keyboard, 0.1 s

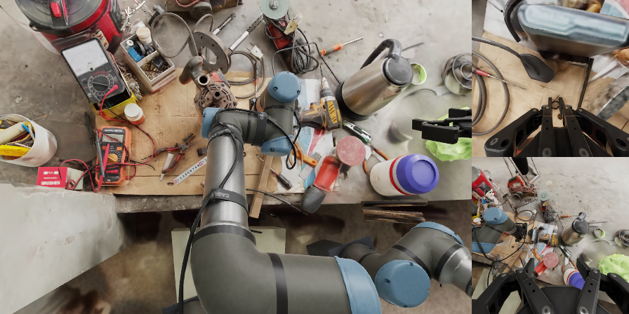R 485 488 185, -12 89 44, 95 -2 30, 88. L 195 891 283, 0 100 1, 36 1 -93, 17. Camera 908, 14 97 18, 99 -14 0

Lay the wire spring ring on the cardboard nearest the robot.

L> f1 x17
